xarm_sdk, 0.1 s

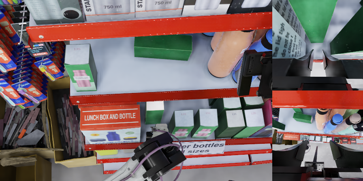R 274 -273 296, 83 1 -56, 0 -100 -1, 87. L 290 -75 -267, 92 -8 -39, -9 -100 0, 32. Camera 18 32 884, 38 -4 -93, -11 -99 0
right.set_servo_cartesian([273.9, -272.9, 295.9, -179.0, -55.6, -0.7])
right.set_gripper_position(850)
left.set_servo_cartesian([289.6, -75.4, -267.5, -179.5, -67.1, -5.7])
left.set_gripper_position(308)

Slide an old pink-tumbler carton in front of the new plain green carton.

right.set_servo_cartesian([274.0, -272.9, 296.1, -179.0, -55.7, -0.7])
left.set_servo_cartesian([260.7, -71.8, -240.8, -177.4, -67.9, -6.1])
left.set_gripper_position(310)
